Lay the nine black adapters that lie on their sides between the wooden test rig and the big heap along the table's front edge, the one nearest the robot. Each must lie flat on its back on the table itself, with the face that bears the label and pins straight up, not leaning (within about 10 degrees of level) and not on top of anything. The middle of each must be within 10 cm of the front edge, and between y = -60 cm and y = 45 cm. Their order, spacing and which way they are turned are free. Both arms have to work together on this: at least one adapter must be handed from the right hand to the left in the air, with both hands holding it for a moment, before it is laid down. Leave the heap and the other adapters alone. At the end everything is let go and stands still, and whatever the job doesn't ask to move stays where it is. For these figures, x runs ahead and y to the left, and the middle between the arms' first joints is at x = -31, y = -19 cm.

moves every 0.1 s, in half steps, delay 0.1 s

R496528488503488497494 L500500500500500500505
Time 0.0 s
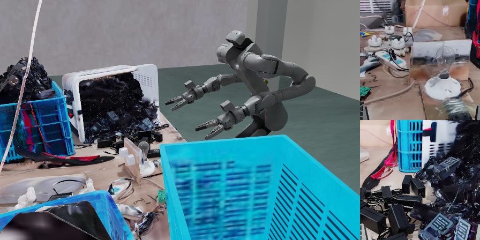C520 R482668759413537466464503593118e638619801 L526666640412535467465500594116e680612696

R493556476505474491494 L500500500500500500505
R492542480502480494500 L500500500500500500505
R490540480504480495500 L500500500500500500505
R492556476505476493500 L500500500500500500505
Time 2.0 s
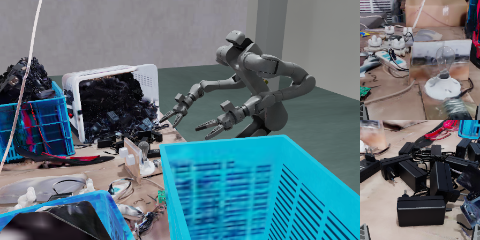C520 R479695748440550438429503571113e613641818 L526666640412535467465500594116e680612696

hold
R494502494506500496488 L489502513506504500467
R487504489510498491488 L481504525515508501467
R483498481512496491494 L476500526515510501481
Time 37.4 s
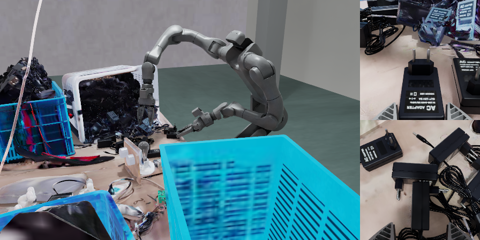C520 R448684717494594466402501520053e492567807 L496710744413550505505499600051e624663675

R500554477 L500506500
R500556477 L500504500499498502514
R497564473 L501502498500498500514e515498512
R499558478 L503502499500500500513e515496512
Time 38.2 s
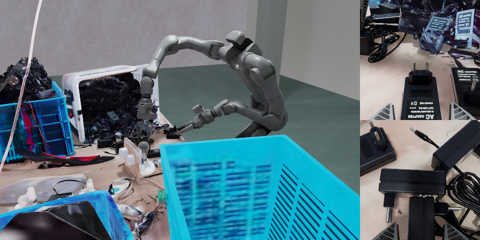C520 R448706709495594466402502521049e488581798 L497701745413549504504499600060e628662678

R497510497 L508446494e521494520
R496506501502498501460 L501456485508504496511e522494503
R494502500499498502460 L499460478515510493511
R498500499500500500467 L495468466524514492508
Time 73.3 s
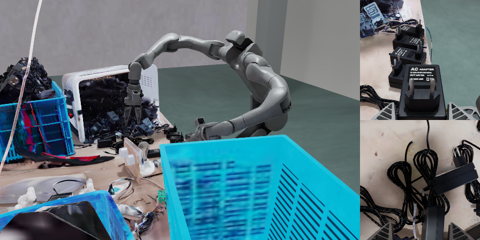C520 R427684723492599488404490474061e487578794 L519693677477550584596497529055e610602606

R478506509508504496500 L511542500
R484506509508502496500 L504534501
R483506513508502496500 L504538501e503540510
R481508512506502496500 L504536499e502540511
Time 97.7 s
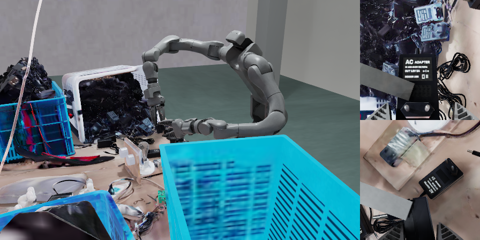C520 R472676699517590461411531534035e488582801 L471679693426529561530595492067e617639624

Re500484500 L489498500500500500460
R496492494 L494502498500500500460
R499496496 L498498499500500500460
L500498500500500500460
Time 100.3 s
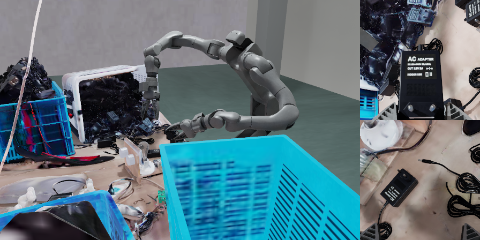C520 R457671709496591459420522555091e493577813 L488681674429548551559580507052e634628621

R464520519499520508500 L554514455507486475490
R469520517500518506500 L549516464506488477490
R469520517502516507500 L548518466508490477490
R464522519501518509500 L551514456509488475490
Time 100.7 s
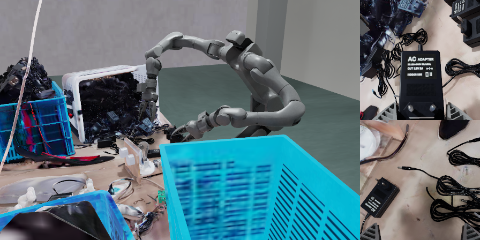C520 R450674711486590459426518565091e495579816 L497683665433557548570570515051e640622621

R471520517500516506500 L545514463505488479490
R471520517500518506500 L548514466506488477490
R466522520501520509500 L553512457507488473490
R471522517502516507500 L545512463505490479490
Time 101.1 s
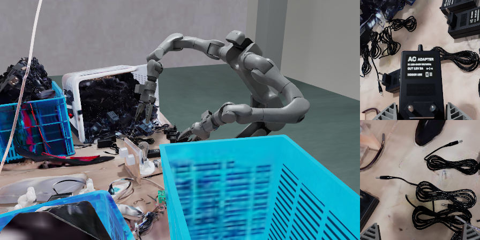C520 R444677713477589461433514573091e496581818 L506685657438565545578558523051e644619622

R471522517500516506500 L546512461505488479490
R466524520502520507500e506528508 L552512455509486475490
R473522518502518507500e504528506 L545510463507488479490
R476522515500516506500 L544512458506488477490e503450484
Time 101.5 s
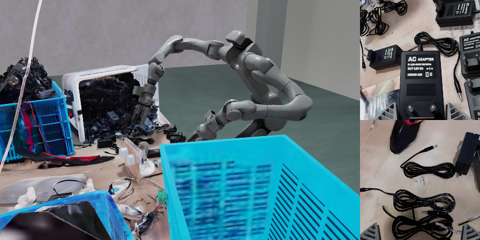C520 R437680716467588465442510581091e496584819 L515686649445572543584545532051e647614622

R466522518499518508500 L551512452507486475490e501438479
R469518517500516506500 L549520458504488476490
R470520519502516507500 L552520461507488475490
R465524522501520509500 L553512453507486475490
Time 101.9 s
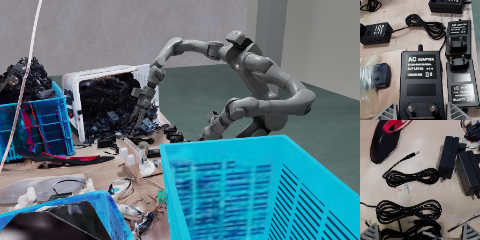C520 R431683718459586469451509587091e497588820 L524688640454578542586530541051e648606619

R473522516502516507500 L543510456505488479490e493446485
R473522516502516507500 L544510458505488479490e486436480
R464524519501518509500 L556520454507488473490
R469522517502516507500 L549518462507488475490
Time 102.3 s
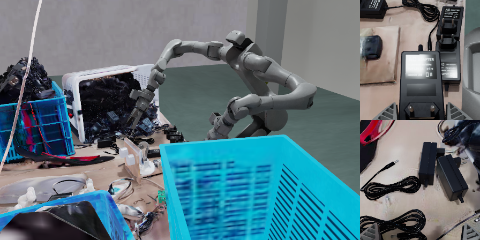C520 R423687721450583475464506593091e496591818 L535689630465584542586511550051e646597617

R467524520504518508500 L536530464504490482490
R460524522503522510500 L535548466504490482490e473468486
R474518514502514507500 L525536477504494489490e477466488
R481514510501508504500 L513540492
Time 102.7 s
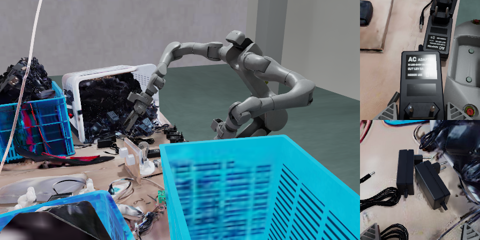C520 R417690724444580482474504597091e495594816 L541695624471586542583501555051e643593615

R479510512501508504500 L505546498
R481510512501508504500e492492487 L501544498
R485508507501508504500e492488487 L497532497
R481494500500506506500 L498524495
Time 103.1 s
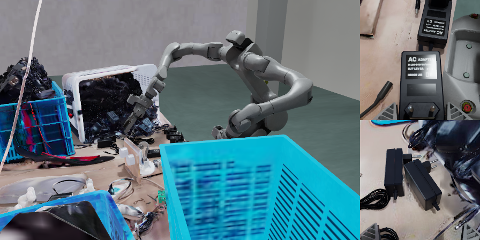C520 R415694726441579485480503598091e494595814 L543704624472586542584500555051e639592613

R487496502 L498516495
R491504507502504501500 L497512497
R490504509 L496512499
R493506508501504503500e494486492 L497512497
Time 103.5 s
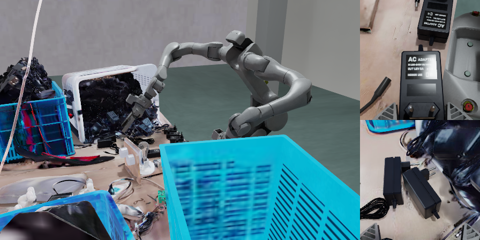C520 R412693726439578486482503598091e493594812 L543707624472586542584500555051e638592613

R494506506e493482489 L495510496
R488492498499502504500 L495510496
R489492500 L497510497
R494502506502504501500 L497510497
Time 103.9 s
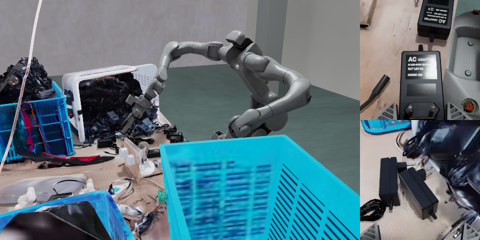C520 R412694726438577487484503599091e492592811 L543710624472586542584500555051e637593612

R494502504e494490492 L496504499
R497500503e496490494 L497500497
R494494500 L497500497
R496496501 L496500499
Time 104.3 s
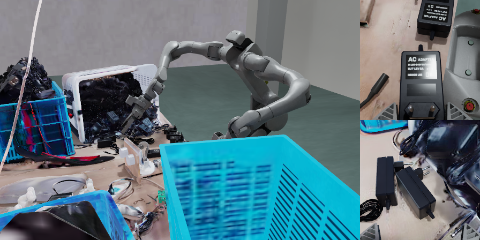C520 R411694727438578489485503599091e492591810 L543711624472586542584500555051e636593612

L496498499
R497500501
hold
R497500503
R497500503
R497500503
R497500503
R497500503
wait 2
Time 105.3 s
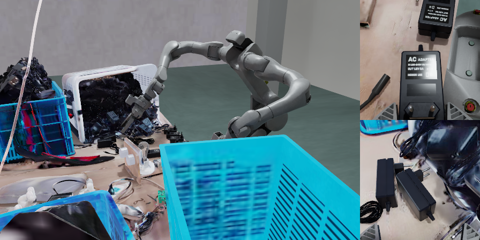C520 R411694727438577489486503599091e492591810 L542711624472586542584500555051e636593612

hold
R480512502499486502470 L501504498
R461522501499470502470 L501508498
R450530510502468501485 L500506500501500498514
R447530507502470501500 L499502502501500498514
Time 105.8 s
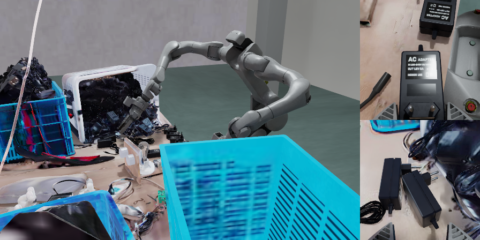C520 R406697726439577480472503596058e492592811 L542711624472586542583500555052e636593612

R453538501502482501500 L503482499500500500513e517510506
R461548495503492499500 L506464496500500500507e526508509
R478540490 L504450495498500499505
R487526489 L510448497499500497505
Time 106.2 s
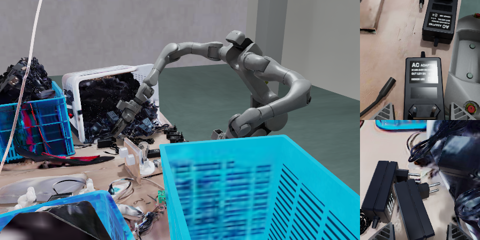C520 R396705726442577474461502592058e491594808 L541704623471586542583501556060e639593613

R497512490498498499460e500518494 L510458501501500498505
R502504494498498499460e504512501 L508466503
R504504501500500500460 L502470505501500496500
R504506501503500499466 L499472508503500497500e493476495
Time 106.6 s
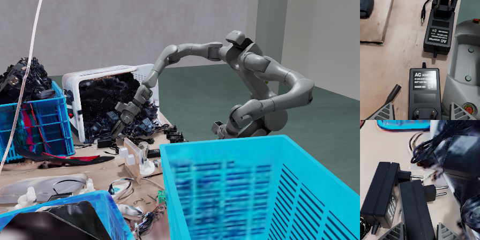C520 R395706725442576472461503592035e491597806 L541696623471586543583500556060e641592614

R504506501503500499466 L492472512505498498500e487474493
R504506501500500500466 L497482516508498494500
R525498513 L485486518510496495523
R546490525 L474488519512496496523
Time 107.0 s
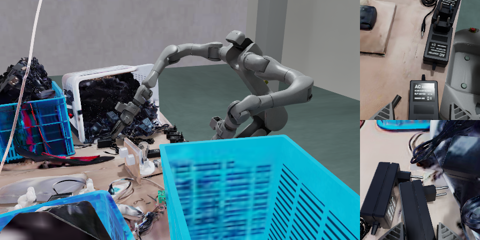C520 R397706725442576472461503592035e492596808 L539689626471583547582495558069e638588613

R552468522 L472490520511496498514
R544446513 L471490515510494497506
R527452503 L481494510507496498505
R522450497501498503490 L482496509505496498505
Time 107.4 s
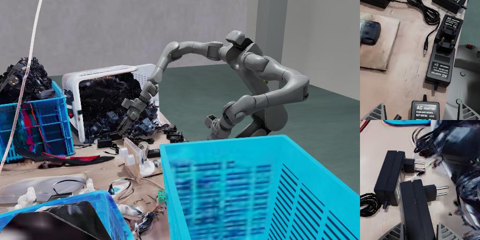C520 R406699728442577472461504592035e495592816 L533687630471580553580490560078e633587611

R530442492 L478496515508496496505
R529438489501496503490e516492527 L478496514510496497500
R536452481499486508490e522504533 L474494514510496497500
R547470476501480515490 L467492520511496498500
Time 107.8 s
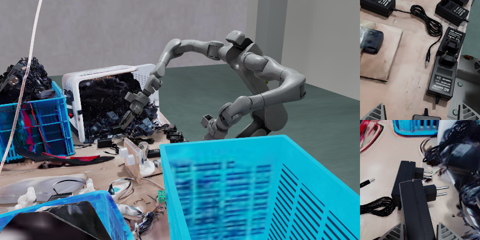C520 R412688725441575470456501590035e498589821 L529686633470576557577484562079e628585610

R557488469502474520490 L467492520511496498500
R552486461498470523490 L471492517510496497500
R556492462499470521490 L465484509508496501500
R556494462499470521490 L460474505505496504500
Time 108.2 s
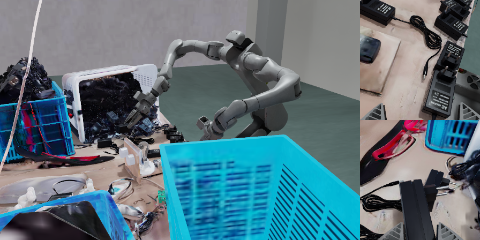C520 R421686720437567460441493580035e502591826 L525687638471573563575476562079e622585609

R556496460499470521490 L466476505505496504500
R558498461502470520490 L475484510506498502500
R558498461502470520490 L475488510506498500500
R558496461499470521490e521522518 L469482510506496500500
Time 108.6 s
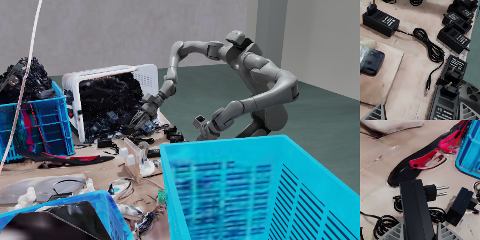C520 R432685712438557447427481565035e506593830 L521685640470569565573473563079e620587608

R558496461499470521490e520524515 L459476513508496501500
R559500464500470519490 L457478519510496501500e490540492
R557498463502470520490 L445466517511494504500e495558496
R557498463501470522490 L453476526515494501500
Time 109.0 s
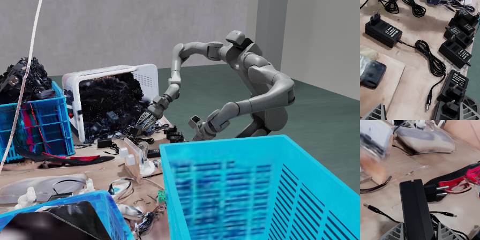C520 R444684704443547432418466545035e509597832 L513682644467564570570466563079e616593607

R558494461499470521490 L459484526515494501500
R557498463502470520490 L459484520513494500500
R556498462501468522490 L465490522513494498500
R556496460501468522490 L462488523513494498500
